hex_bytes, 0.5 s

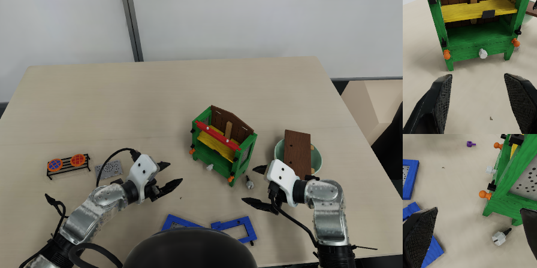R 134 567 301, -76 50 41, 41 -12 91, 77. L -55 560 329, 75 28 60, 62 3 -78, 49. Camera 671, 2 78 63, 100 -2 0

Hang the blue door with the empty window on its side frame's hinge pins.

7736A982AA5C5F56650E28CE93D69D6D289C8D0651
